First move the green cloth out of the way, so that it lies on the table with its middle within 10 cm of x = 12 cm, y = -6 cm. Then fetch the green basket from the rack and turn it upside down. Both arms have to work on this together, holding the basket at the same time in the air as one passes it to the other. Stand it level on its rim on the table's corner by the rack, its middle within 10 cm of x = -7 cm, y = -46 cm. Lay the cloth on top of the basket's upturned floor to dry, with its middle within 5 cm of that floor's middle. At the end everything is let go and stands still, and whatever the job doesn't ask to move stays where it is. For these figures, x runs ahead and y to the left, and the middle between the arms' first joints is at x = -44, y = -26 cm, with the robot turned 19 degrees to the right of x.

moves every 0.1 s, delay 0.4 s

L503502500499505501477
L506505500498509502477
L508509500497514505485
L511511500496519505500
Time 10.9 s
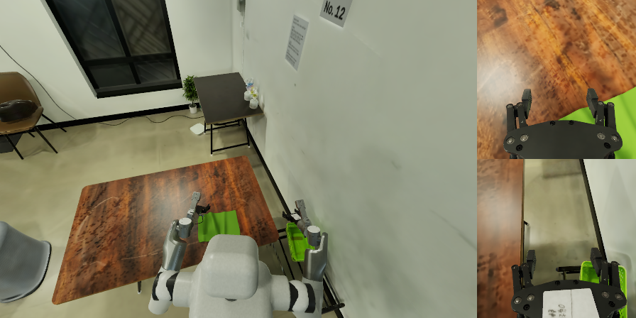C549 R590778390480558579597503523071e589765265 L457773398516556581598500480070e425767275

L511512501495523507500e448466530
L511513502495524508500e450459536
L510513502495525509500
L511514501495525508500
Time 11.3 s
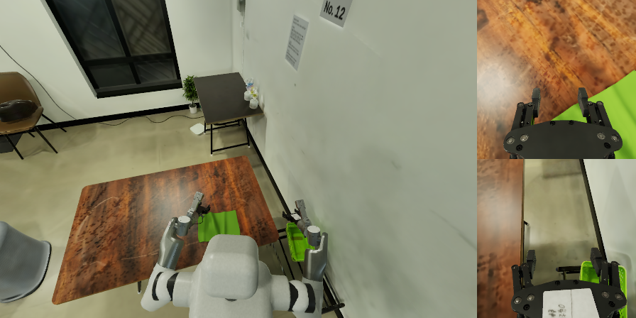C549 R590778390480558579597503523071e589765265 L461776397528560575593501464048e416762279

L510513503495524508500
L511514503495525508500
L511512504495525507500
L511512504495524507500
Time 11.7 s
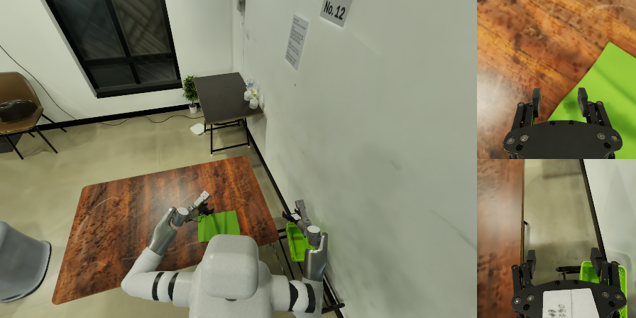C549 R590778390480558579597503523071e589765265 L467780397546567558577504436048e399749290

L511509504496520506500
L511508503497518505500
L508506503498513504500
L505504503498509503500
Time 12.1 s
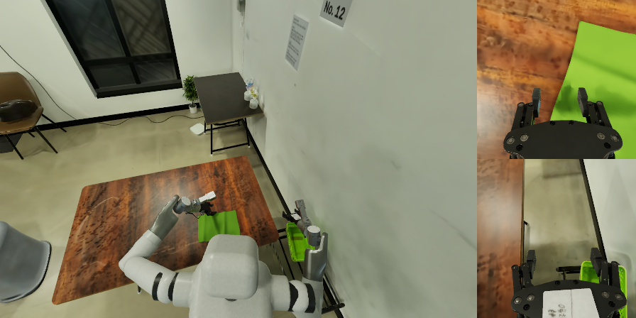C549 R590778390480558579597503523071e589765265 L473787396557577529543503410048e397738308

L503502502499505501500
L501501502
hold
hold
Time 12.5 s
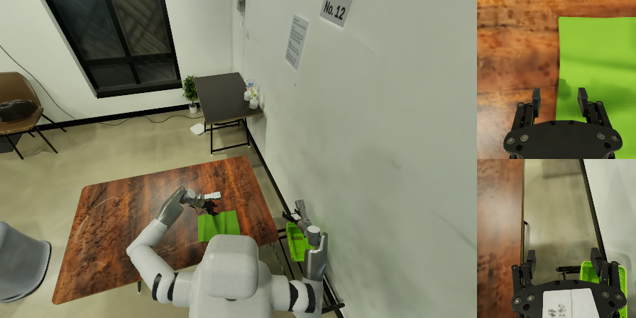C549 R590778390480558579597503523071e589765265 L477791397557582512520500402048e401734319

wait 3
L500503500
L501506499
L501507499
L501508498
L501508498
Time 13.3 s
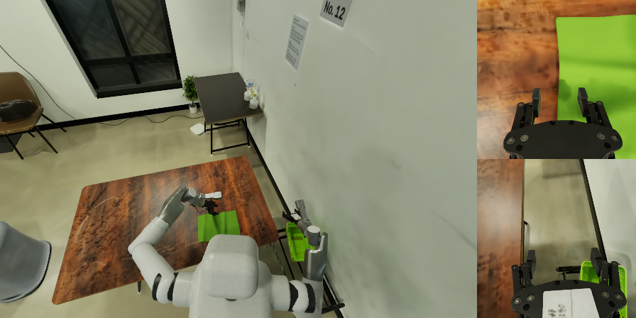C549 R590778390480558579597503523071e589765265 L478791397556582510517500402048e403734321

L501509498500499500500e498497500
L501509498e498497501
L499508499
L500507499
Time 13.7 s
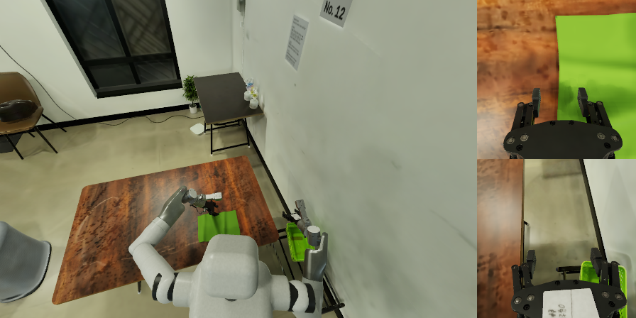C549 R590778390480558579597503523071e589765265 L478793397557582510517500402048e403734321

L501508499
L501507498
L500506499
L500507499
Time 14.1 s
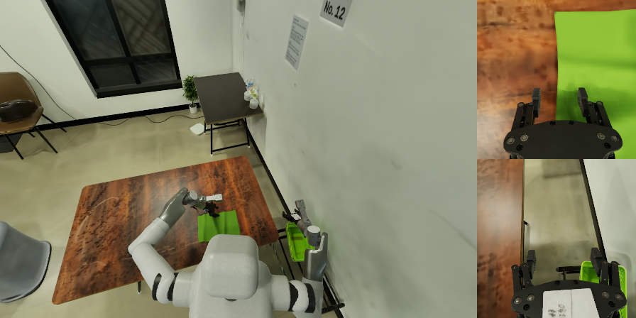C549 R590778390480558579597503523071e589765265 L479796396556582511518501402048e403734320

L500509499
L500509499
L500500500
L500500500500500500500
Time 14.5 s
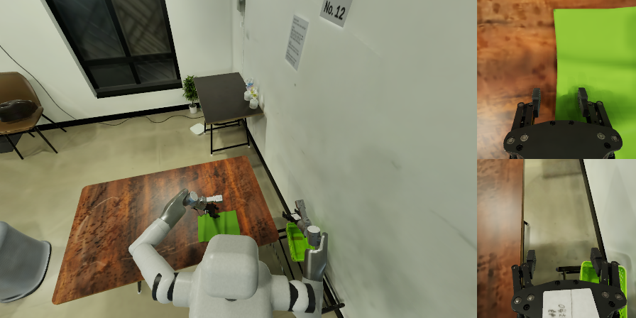C549 R590778390480558579597503523071e589765265 L479799396557582511518501402048e403735320

hold
hold
L499502499
L499502499
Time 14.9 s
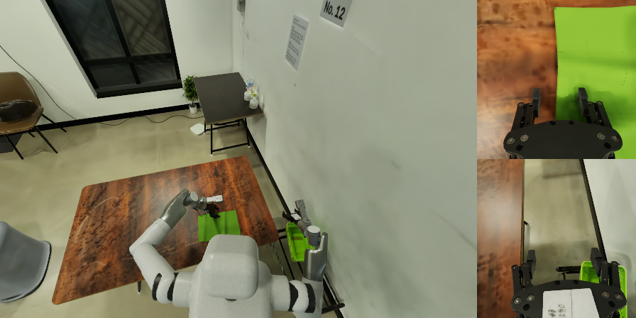C549 R590778390480558579597503523071e589765265 L480799397557581511518501402048e404735320

hold
hold
L500501500500500500460
L500501500500500500460
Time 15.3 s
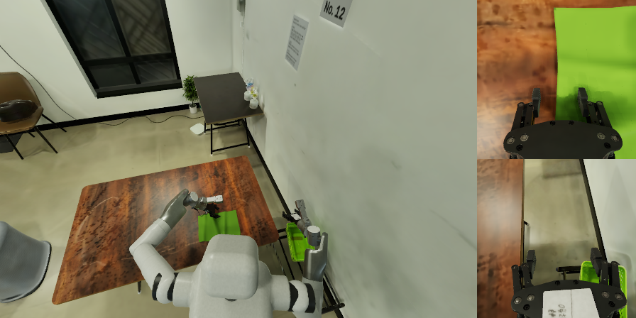C549 R590778390480558579597503523071e589765265 L480799397557581511518501402048e404735320

L499501500500500500466
L499501499500500500485
L500499500500500500492
L500499501500500500492
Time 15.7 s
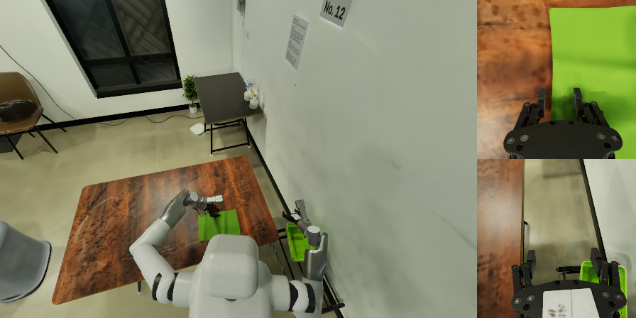C549 R590778390480558579597503523071e589765265 L480799397557581511518501402025e404735320

L501498501500500500492
L500499500
hold
hold
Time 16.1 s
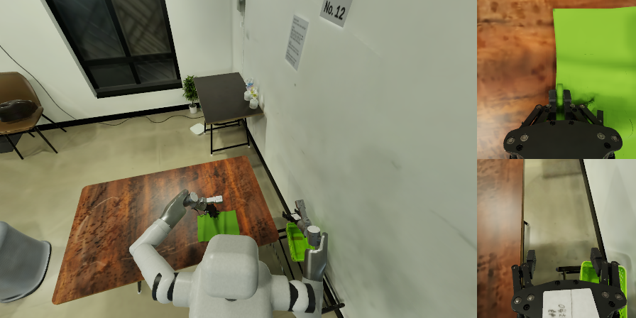C549 R590778390480558579597503523071e589765265 L479800396557581511518501402009e404735320

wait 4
R502508496498501500476 L494490502
R504515493497501499476 L487481504
R506525488495502499484 L471477508501496500492
R507531485493503499500 L460478509500492500492
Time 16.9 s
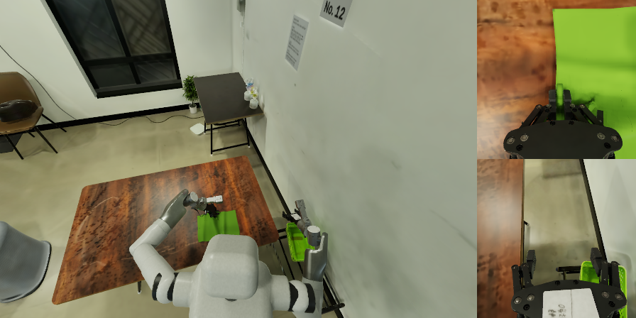C549 R590778390480558579597503523071e589765265 L479800396557581511518501402009e403735320

R509539482491504499500 L451487509500488500492
R510544479490504498500 L449496507500486500492
R510547477490504498500 L447501505499485501492
R509548477490504499500 L447500505500485501492
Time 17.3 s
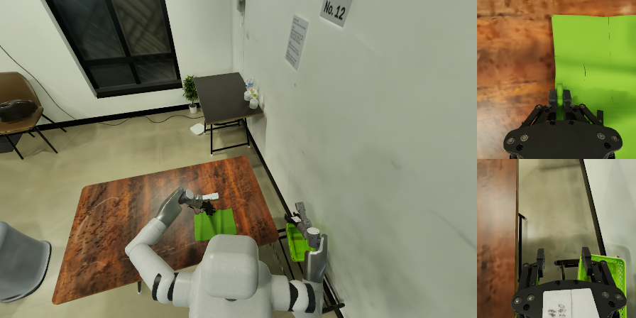C549 R592785387482562576598502521048e589765263 L472793398557581513521501402009e399732318

R509548477490504499500 L447500505500485501492
R510548477490504498500 L447501504499485500492
R510548476489504498500 L447501506499485500492
R509547476489504499500 L445501507500485501492
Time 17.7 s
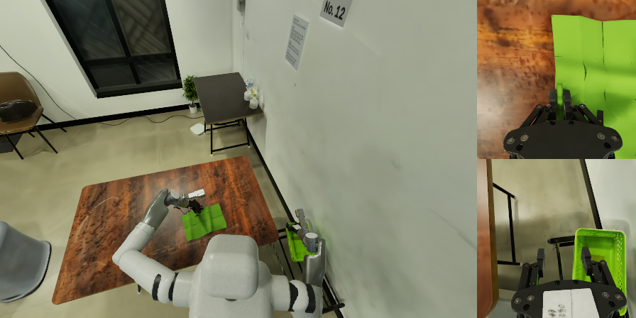C549 R597802379489572568599501515047e587765258 L451791400553581523540500408009e392728310

R509544478490504499500 L449505513500488501492
R509543479491504499500 L451510518500490501492
R507536483493504499500 L461514525500494500492
R505530486494503499500 L469517530
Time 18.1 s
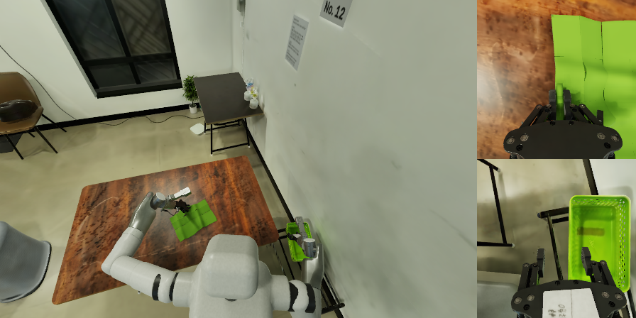C549 R601819372494581559600500510047e586765256 L433791401548582532556500417009e387725303

R503521491495502499500 L480513526
R503516493496501499500 L485509520
R501508497 L492504511
R500503499 L497501504
